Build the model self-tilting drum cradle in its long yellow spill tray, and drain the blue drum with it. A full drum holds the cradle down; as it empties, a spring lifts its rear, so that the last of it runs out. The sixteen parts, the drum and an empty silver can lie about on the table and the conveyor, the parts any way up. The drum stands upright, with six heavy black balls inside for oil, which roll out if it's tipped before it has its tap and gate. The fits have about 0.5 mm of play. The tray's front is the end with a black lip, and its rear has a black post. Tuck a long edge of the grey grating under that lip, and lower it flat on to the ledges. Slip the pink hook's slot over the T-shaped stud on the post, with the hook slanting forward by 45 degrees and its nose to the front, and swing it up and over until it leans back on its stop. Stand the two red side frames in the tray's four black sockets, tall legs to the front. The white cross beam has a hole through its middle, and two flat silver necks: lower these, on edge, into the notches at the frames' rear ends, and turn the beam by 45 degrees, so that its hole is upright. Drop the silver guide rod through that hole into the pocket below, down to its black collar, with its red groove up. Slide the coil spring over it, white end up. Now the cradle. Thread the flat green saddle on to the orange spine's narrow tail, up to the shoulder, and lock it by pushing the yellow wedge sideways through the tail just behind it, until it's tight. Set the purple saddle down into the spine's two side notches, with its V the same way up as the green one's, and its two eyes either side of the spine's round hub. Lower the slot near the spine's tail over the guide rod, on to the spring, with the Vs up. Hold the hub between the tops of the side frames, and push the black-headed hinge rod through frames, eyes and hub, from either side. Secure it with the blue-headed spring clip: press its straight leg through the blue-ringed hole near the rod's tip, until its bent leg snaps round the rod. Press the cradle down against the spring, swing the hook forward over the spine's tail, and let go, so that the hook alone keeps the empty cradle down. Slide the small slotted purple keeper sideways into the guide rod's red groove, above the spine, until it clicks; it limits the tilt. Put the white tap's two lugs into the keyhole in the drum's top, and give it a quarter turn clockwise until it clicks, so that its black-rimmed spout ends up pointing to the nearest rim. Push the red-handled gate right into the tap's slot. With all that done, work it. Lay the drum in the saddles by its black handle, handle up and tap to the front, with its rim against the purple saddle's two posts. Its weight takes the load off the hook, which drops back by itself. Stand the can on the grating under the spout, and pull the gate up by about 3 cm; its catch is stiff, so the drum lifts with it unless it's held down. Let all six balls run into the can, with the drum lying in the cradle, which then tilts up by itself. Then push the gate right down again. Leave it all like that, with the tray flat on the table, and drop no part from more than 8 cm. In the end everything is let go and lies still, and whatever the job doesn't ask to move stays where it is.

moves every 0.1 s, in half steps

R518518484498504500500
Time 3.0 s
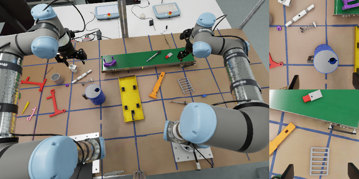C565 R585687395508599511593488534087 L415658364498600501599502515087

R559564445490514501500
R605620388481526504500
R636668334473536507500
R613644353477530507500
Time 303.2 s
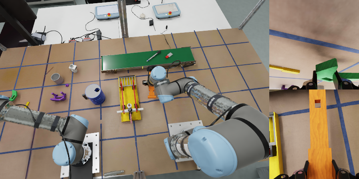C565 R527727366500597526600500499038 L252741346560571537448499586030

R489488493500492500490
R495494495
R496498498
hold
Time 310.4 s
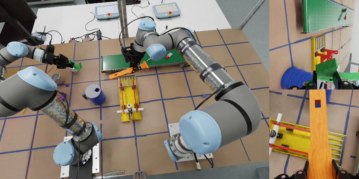C565 R492686373474596490465500594038 L391693389585553498553416508030

L733448424558564485490
L737448411561566481490
L728452401559564481490
L708458397555560481490
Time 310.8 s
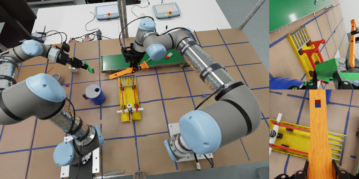C565 R492686373474596490465500594038 L421686379586549487544415470030

L684464398549554482490
L659470403543548481490
L632476414536540484490
L602482428528532487490
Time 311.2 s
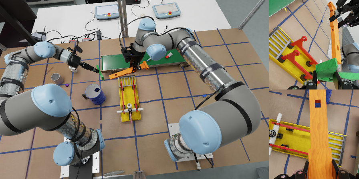C565 R492686373474596490465500594038 L441683368586546478529420447030

L573488447521522491490
L545494465513514494490
L527496481507508495490
L513498490
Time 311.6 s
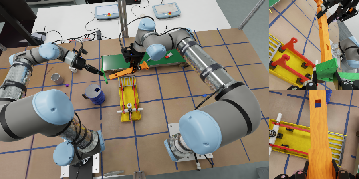C565 R492686373474596490465500594038 L448681363585545474523423440030

L507500495
L504500497
hold
hold
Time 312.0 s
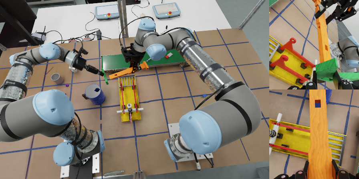C565 R492686373474596490465500594038 L449681362586545474522423440030

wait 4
L508500503
L513500506
L519500508
L523500509
L523502509500500502490
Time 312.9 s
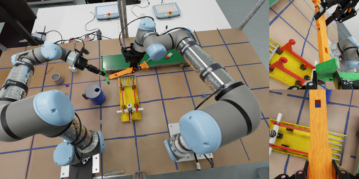C565 R492686373474596490465500594038 L451681363586544474521423440030

L519500508
L515500508
L511500507
L511500507
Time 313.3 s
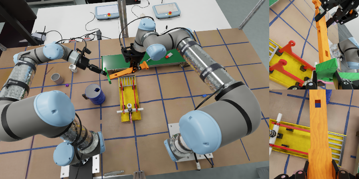C565 R492686373474596490465500594038 L453681363585545474522423440030

L511500507
L511500507
L513500506
L513500506
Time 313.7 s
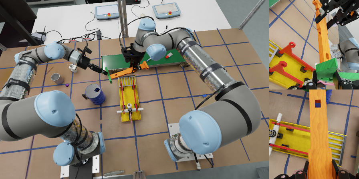C565 R493686373474596490465500594038 L454681364585545474522423440030

L509500505
L509500505
L509500505
L507500505
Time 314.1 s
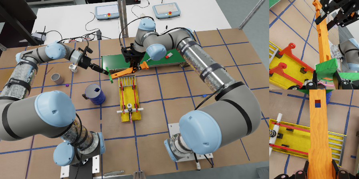C565 R493686373474596490465500594038 L456681365585545474522423440030

L507500505
L507500505
L507500505
L508500503
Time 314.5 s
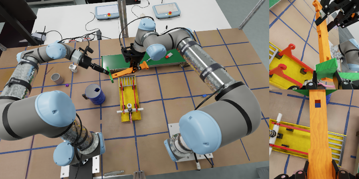C565 R492686373474596490465500594038 L457681365585545474522423440030

L508500503
L508500503
L508500503
L508500503
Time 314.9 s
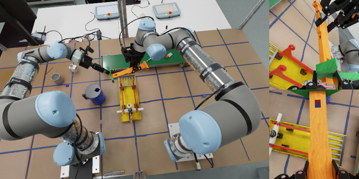C565 R492686373474596490465500594038 L457681365585545474522423440030

L507500505
L508500503
L506500503
L504500502
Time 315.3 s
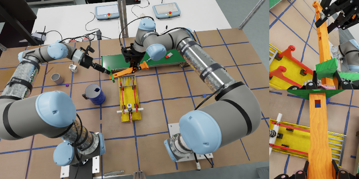C565 R492686373474596490465500594038 L458681366585545474522423440030

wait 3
L509500505
L519500508
L529500512
L534500514
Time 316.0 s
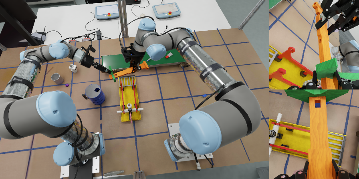C565 R492686373474596490465500594038 L460681366585545474522423440030

L538500515
L538500515
L540500515
L540500515
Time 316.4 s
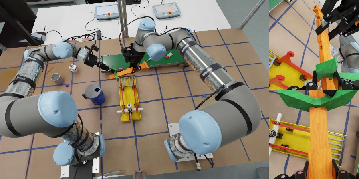C565 R492686373474596490465500594038 L465681368585545474522423440030

L540500515
L540500515
L531500512
L529500512
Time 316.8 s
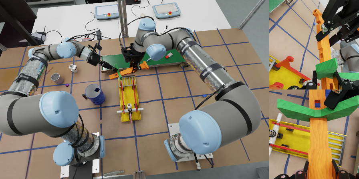C565 R492686373474596490465500594038 L470681370585545474522423440030

L527500511
L525500511
L525500511
L523500509
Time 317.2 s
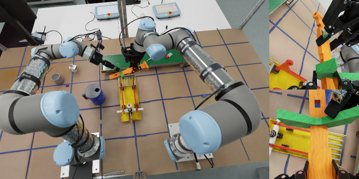C565 R492686373474596490465500594038 L473681371585545474522423440030

L523500509500498502490
L519500508
L517500508
L517500506
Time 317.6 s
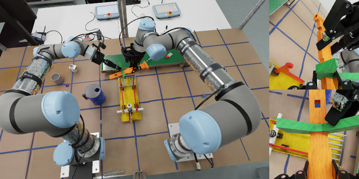C565 R492686373474596490465500594038 L475681372585546474523423440030

L517500506
L515500506
L515500506
L511500505
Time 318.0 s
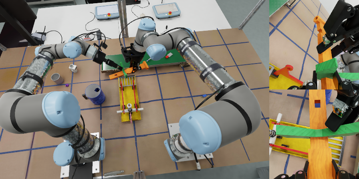C565 R492686373474596490465500594038 L477681373585546474523423440030

L510500503
L510500503
L510500503
L510500503
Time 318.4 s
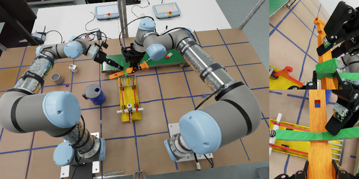C565 R492686373474596490465500594038 L478681373585546474523423440030

L510500503
L508500503
L508500503
L506500503
